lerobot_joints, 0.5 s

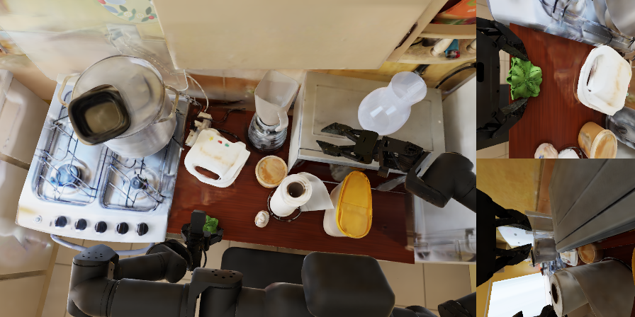R joints -111 -60 110 -116 92 -16 -14, 494 -15 373, 33 82 -46, -93 37 0, 37. L joints -20 95 -90 -134 82 -10 40, 213 340 7, 47 -1 -88, -1 -100 0, 94. Camera 123 197 1244, 29 4 -96, 12 -99 0
{"right_j1.pos": -110.8, "right_j2.pos": -59.9, "right_j3.pos": 109.9, "right_j4.pos": -115.6, "right_j5.pos": 91.9, "right_j6.pos": -16.5, "right_j7.pos": -14.2, "right_grip.pos": 39, "left_j1.pos": -19.7, "left_j2.pos": 94.9, "left_j3.pos": -89.6, "left_j4.pos": -133.6, "left_j5.pos": 81.8, "left_j6.pos": -9.8, "left_j7.pos": 39.7, "left_grip.pos": 99}

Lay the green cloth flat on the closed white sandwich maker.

{"right_j1.pos": -110.8, "right_j2.pos": -59.9, "right_j3.pos": 109.9, "right_j4.pos": -115.6, "right_j5.pos": 91.9, "right_j6.pos": -16.5, "right_j7.pos": -14.2, "right_grip.pos": 38, "left_j1.pos": -21.6, "left_j2.pos": 100.2, "left_j3.pos": -87.1, "left_j4.pos": -139.2, "left_j5.pos": 85.5, "left_j6.pos": -5.9, "left_j7.pos": 39.7, "left_grip.pos": 91}
